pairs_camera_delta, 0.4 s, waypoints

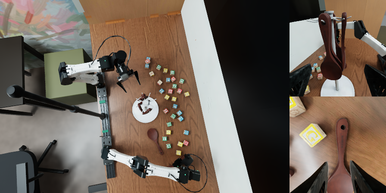R 252 471 1127, 15 8 99, 71 68 -16, 35. L -73 -55 940, 49 87 -7, -87 49 -2, 91. Camera 1261, 0 -18 -98

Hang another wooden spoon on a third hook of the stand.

R: position x=+1 y=+12 z=-6 rotation rx=-2.2 ry=+1.0 rz=+1.3 grip=+1 | L: position x=+0 y=+0 z=+0 rotation rx=+0.0 ry=+0.0 rz=+0.1 grip=+1
